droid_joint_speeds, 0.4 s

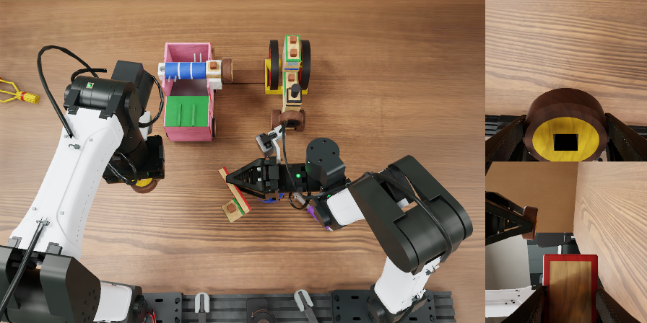R joints 28 109 27 71 -63 78, 241 43 128, -1 100 -10, 3 -10 -99, 31. L joints -10 91 80 -87 1 -15, 237 209 178, -15 1 -99, 10 -99 -3, 51. Camera 20 23 905, 32 0 -95, -2 -100 -1

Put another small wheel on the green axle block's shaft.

[0.00, 0.00, 0.00, 0.00, 0.00, 0.00, 1.00, -0.43, -0.30, -0.16, -0.04, 0.02, -0.77, 0.89]
